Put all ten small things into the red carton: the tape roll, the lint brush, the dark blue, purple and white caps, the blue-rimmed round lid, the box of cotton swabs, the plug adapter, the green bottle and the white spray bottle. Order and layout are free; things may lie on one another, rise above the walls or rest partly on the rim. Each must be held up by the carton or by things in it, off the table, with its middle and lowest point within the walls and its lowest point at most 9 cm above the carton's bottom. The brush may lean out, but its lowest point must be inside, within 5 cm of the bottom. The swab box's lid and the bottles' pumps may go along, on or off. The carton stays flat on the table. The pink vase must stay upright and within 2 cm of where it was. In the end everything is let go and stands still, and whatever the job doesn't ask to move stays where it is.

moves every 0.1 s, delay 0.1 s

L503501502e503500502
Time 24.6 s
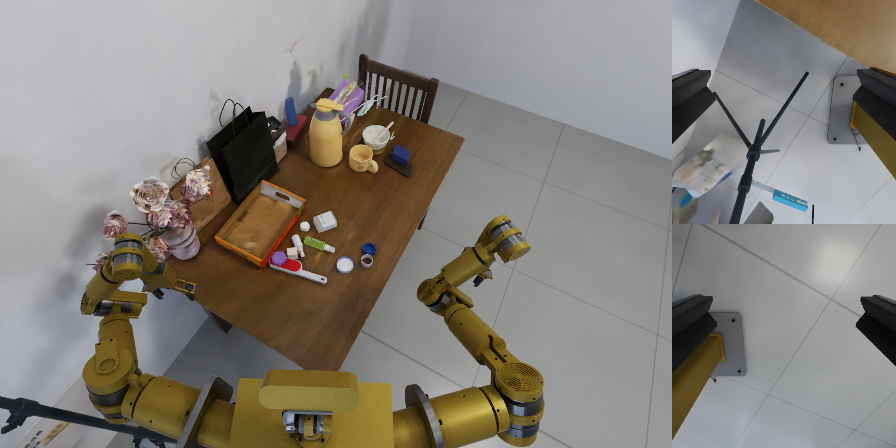C556 R609803386500600500600500498091e572756358 L370803371499600501600501497092e332757350

L512503508499497499500e509500507
L525505515498493498500e519500514
L536507521497491499500e530500520
L546509527496490500500e540498525
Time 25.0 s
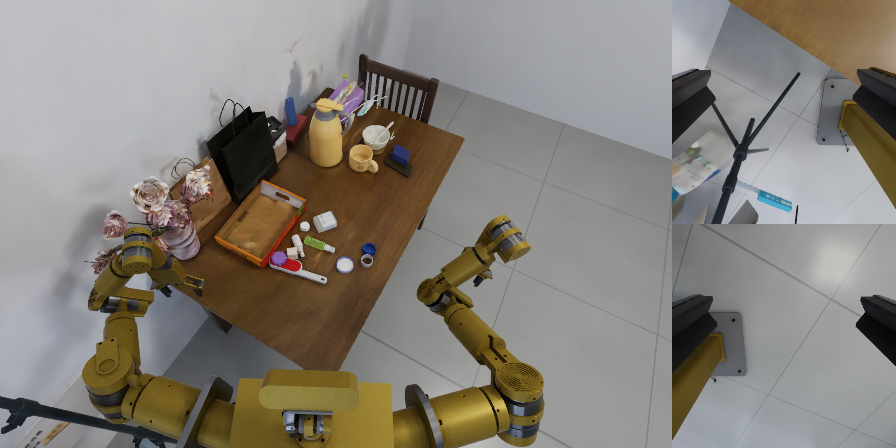C556 R609803386500600500600500498091e572756358 L377804375501600499600499504092e338757354

L555511531497488501500e549497527
L560512533499487503500e557495526
L562513534501486506500e564491523
L561512535503486509500e569487519
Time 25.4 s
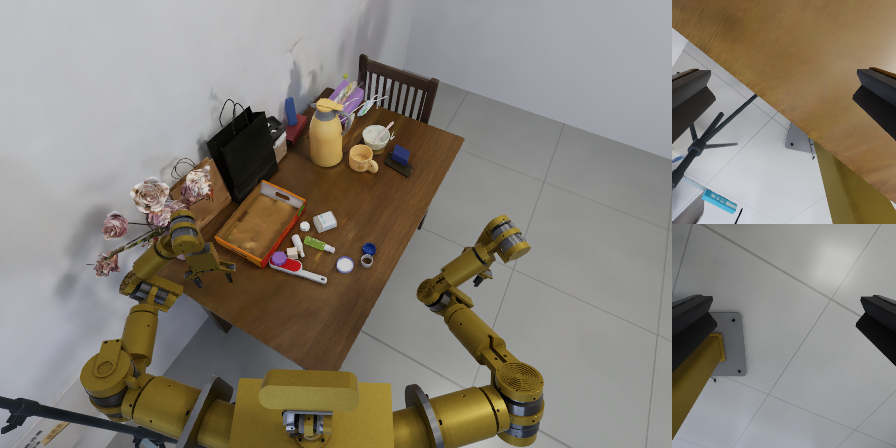C556 R609803386500600500600500498091e572756358 L401809388499600496597502525092e359755363

L558509536506486510500e573485513
L553504536511486512500e573483506
L549498535514487512500e572481500
L543491535517489512500e568481493
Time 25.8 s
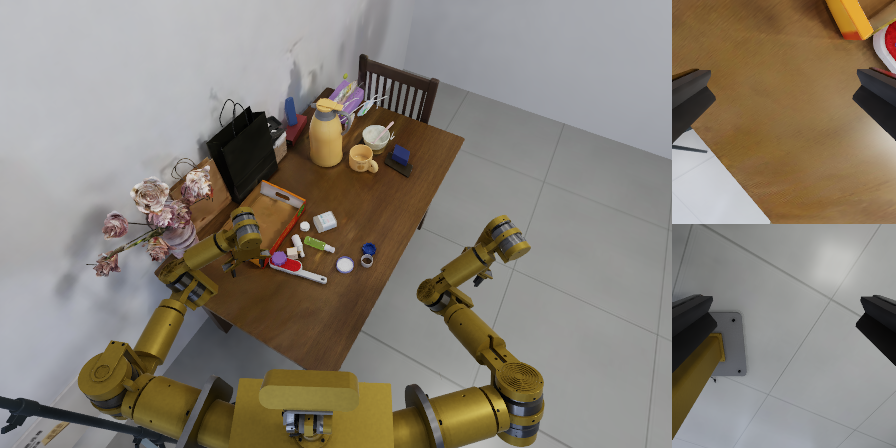C556 R609803386500600500600500498091e572756358 L424812404483598506587512548092e389748367

L537484534519490511500e563481488
L533478531520491510500e556482484
L526474527519493508500e547484483
L522473522517496506500e537488484
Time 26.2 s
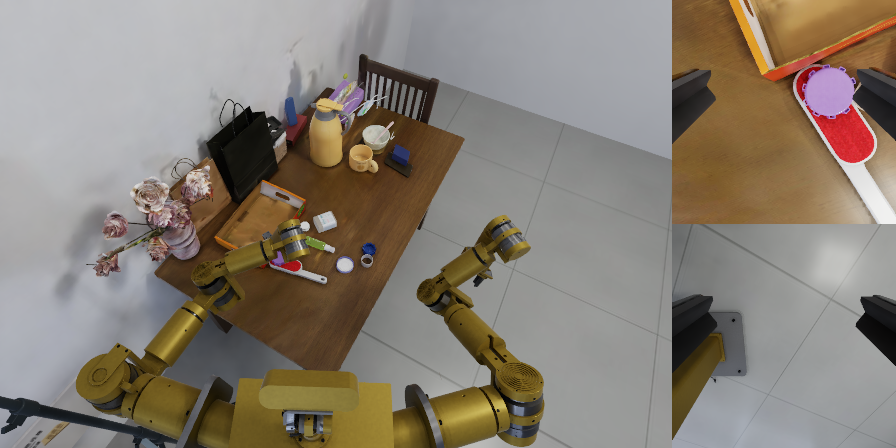C556 R609803386500600500600500498091e572756358 L439805417467590529576508564092e414741362

L516478516513497504500e526491487
L509487509508498502500e515495492
L502494504503499501500e505498497
L499499502
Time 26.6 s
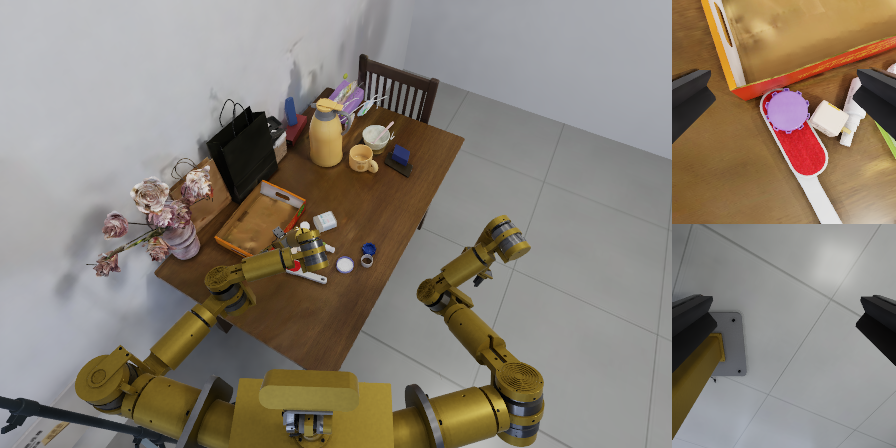C556 R609803386500600500600500498091e572756358 L446797423461583541573500568092e424738358

L498499502
L498500502
L498500502
L497500502
L498500502
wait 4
L499523503e499513499
L498566505e496535495
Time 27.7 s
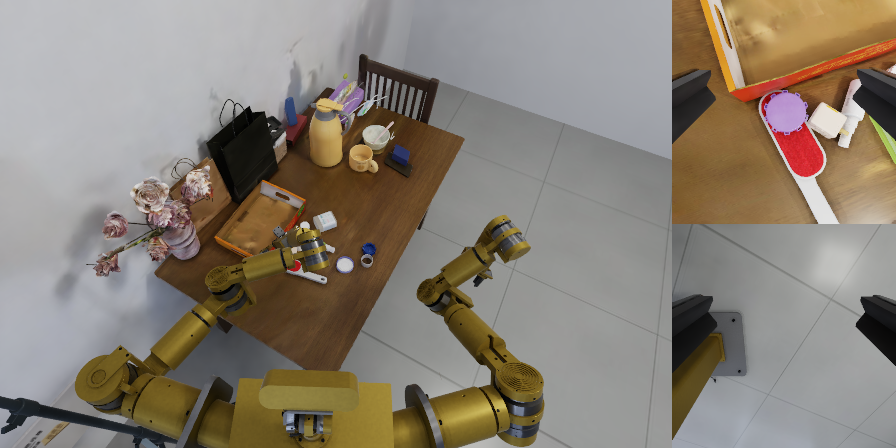C556 R609803386500600500600500498091e572756358 L446798424461582542573500568092e424739357

L496576501e496540493
L495541497e499521495
L497511497
hold
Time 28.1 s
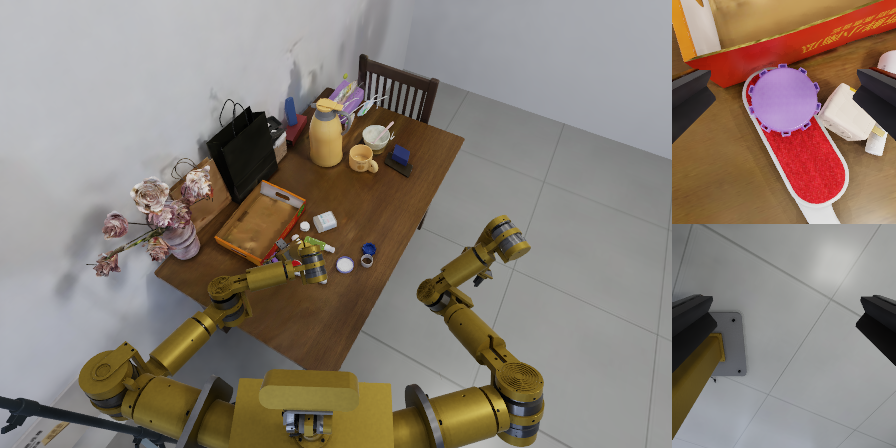C556 R609803386500600500600500498091e572756358 L445819424461582541573500568092e423750356

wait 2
L501505500500499500494
L501509500500499500494
L500508499500500500495
L500506499
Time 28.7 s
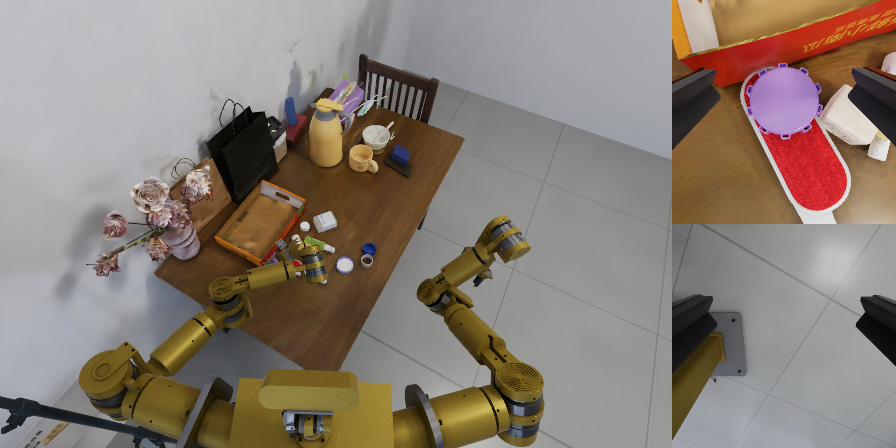C556 R609803386500600500600500498091e572756358 L445821425461582541572500569086e423750355

L501505499
L500505500
L500503500500500500460e499495502
L500501499500500500460e499494503
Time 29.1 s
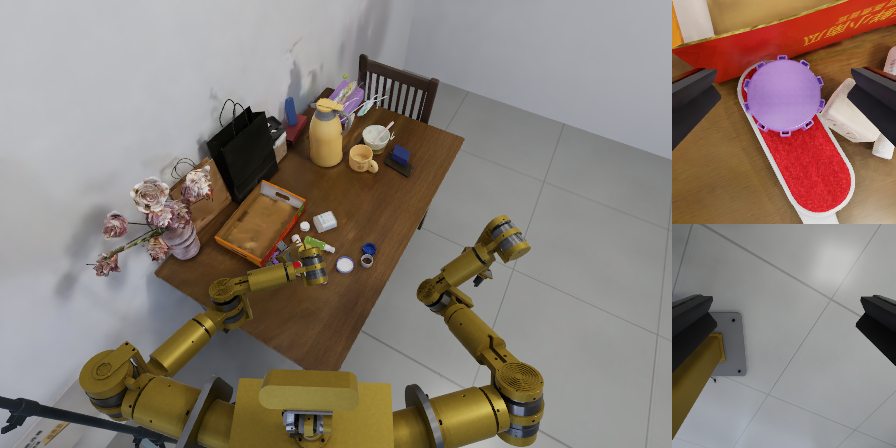C556 R609803386500600500600500498091e572756358 L445823424461583541572500569081e423751355

L498496503501500501467
L495502500499500502486
L499501499499501501487
L500501499500501500487
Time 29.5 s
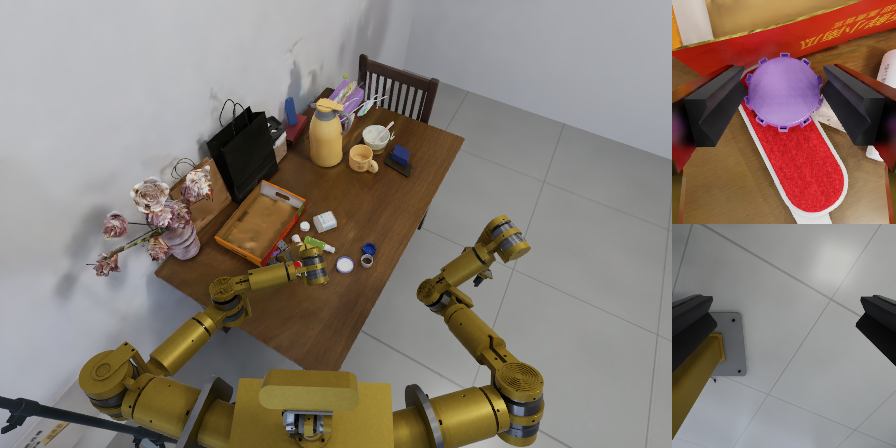C556 R609803386500600500600500498091e572756358 L445822425461582542572499569055e423750355

L499502499500500500487
L499496499
L500489499
L501478500
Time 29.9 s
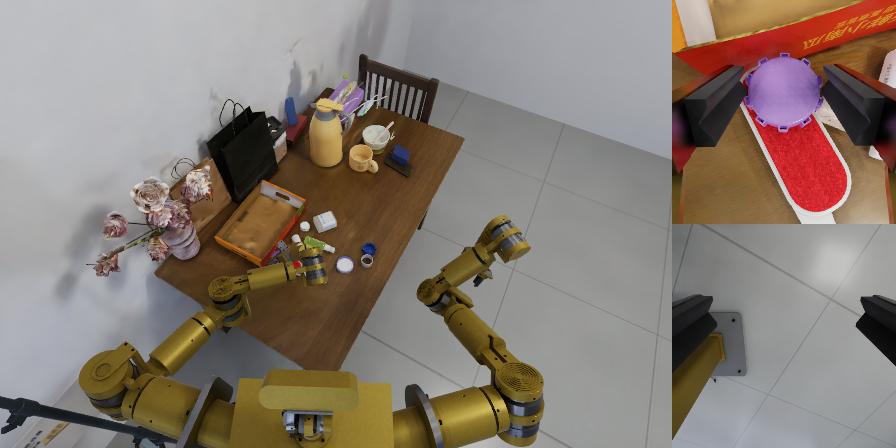C556 R609803386500600500600500498091e572756358 L445821425460582541572500569055e423749356

L501469501
L497460509500504500490e488472513
L493454517500508500490e478469518
L485448527502510500490
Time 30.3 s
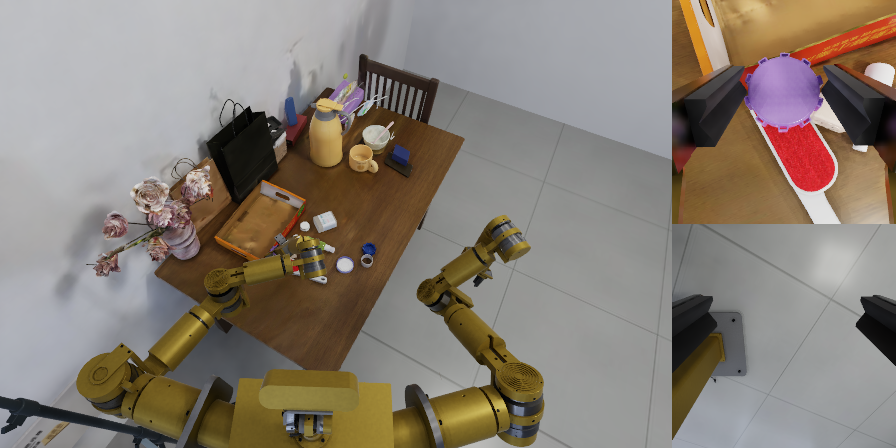C556 R609803386500600500600500498091e572756358 L444809426462583542575501566055e420741359

L484450529501512499490
L490471517501507499490
L495491506
hold
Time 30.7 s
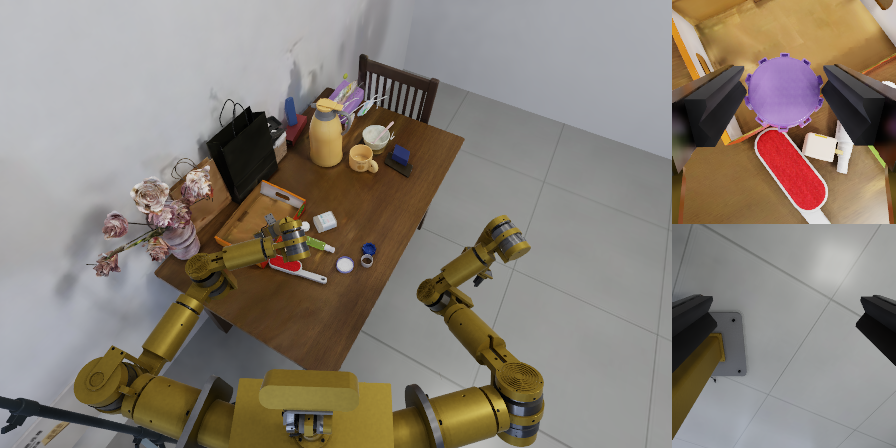C556 R609803386500600500600500498091e572756358 L440793434468582547583500556055e411733365

hold
hold
L501503503499501500490e500501500
L500510511498503499490e496506501
L498518522498506497490e490512503
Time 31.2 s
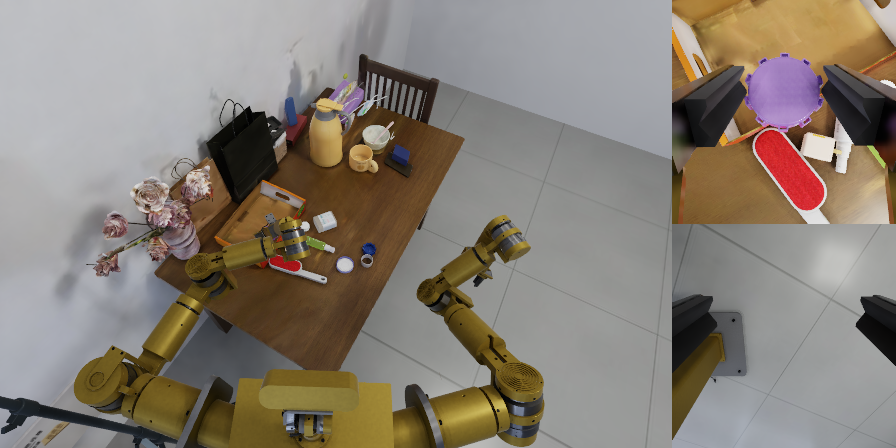C556 R609803386500600500600500498091e572756358 L440794436469583547584500554055e410734365

L495527532498508496490e484518504
L487533539498509497490e481522503
L480535543499511498490e478525502
L473536544500511499490e476526501
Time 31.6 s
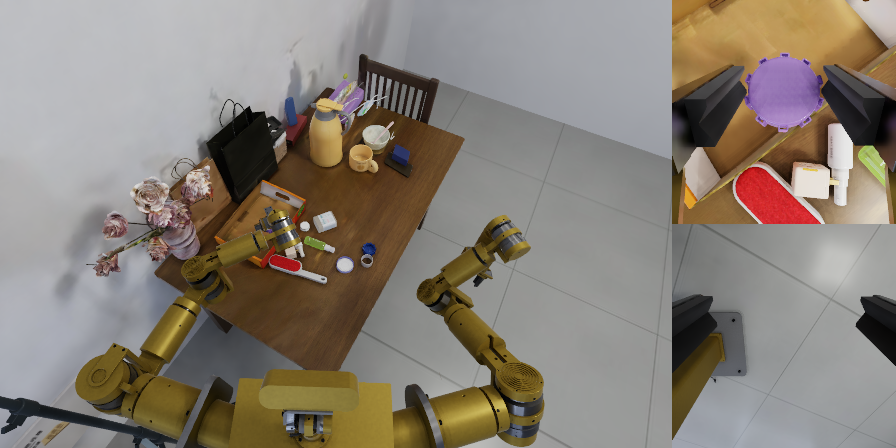C556 R609803386500600500600500498091e572756358 L439805451480585549591497541055e404741366

L466536541501510500490e477526500
L462533536502509502490e478524499
L464530529502507503490e482519498
L470523521501505503490e487514498
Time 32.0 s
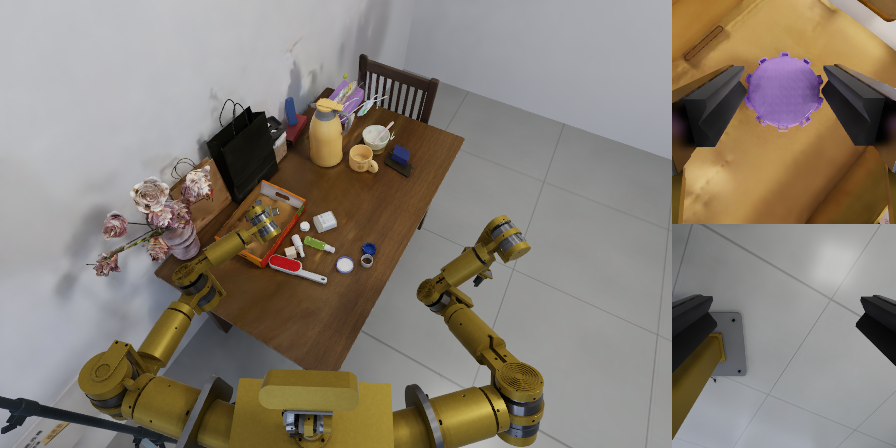C556 R609803386500600500600500498091e572756358 L426818469488583555597497526055e395751366

L479514511500503502490e492508499
L492506503e496504499
L498502500
hold
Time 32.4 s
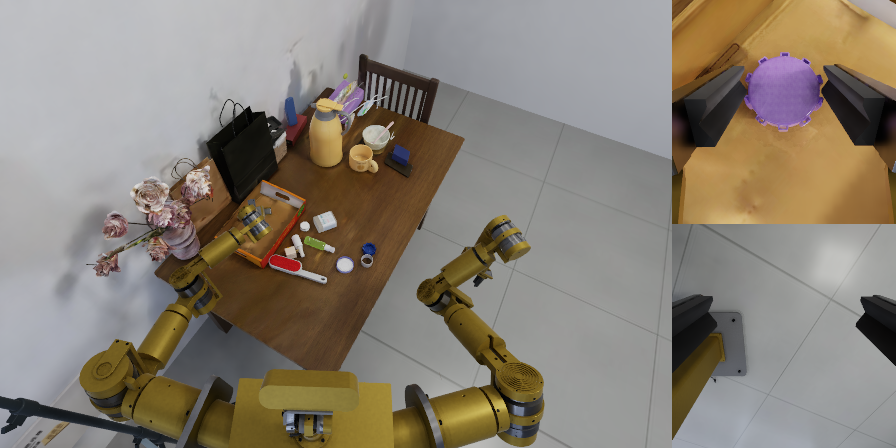C556 R609803386500600500600500498091e572756358 L419823473488582555598500522055e392754366

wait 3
L500504500
L501509500
L501510499
L500509499
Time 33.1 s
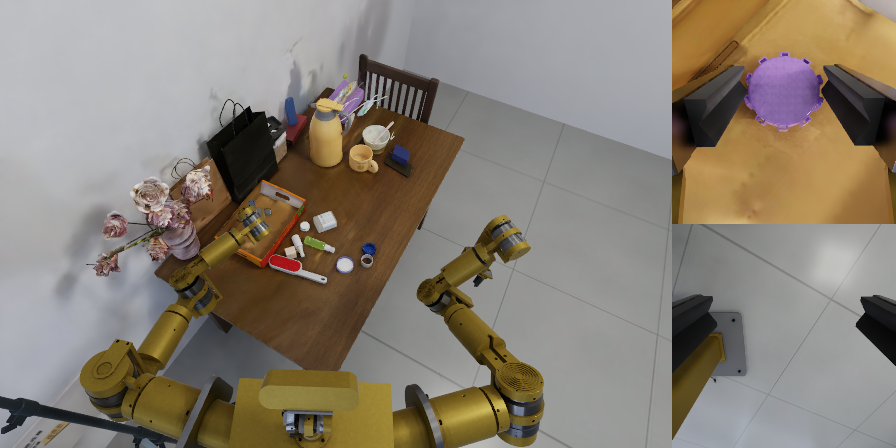C556 R609803386500600500600500498091e572756358 L419825474488582556598500522055e392755365

L500509500
L500509500
L501508499
L501506499
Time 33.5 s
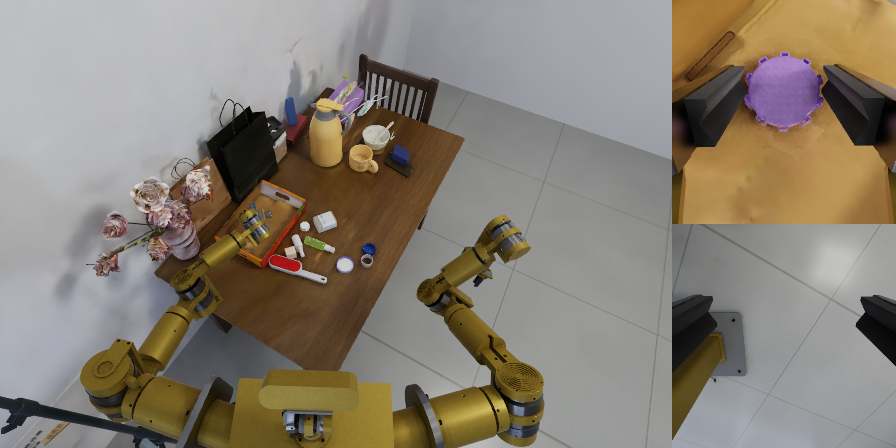C556 R609803386500600500600500498091e572756358 L419828474488582556598500522055e392756365

L501503500500500500514
L500501500500500500513
L500501499500500500510
hold
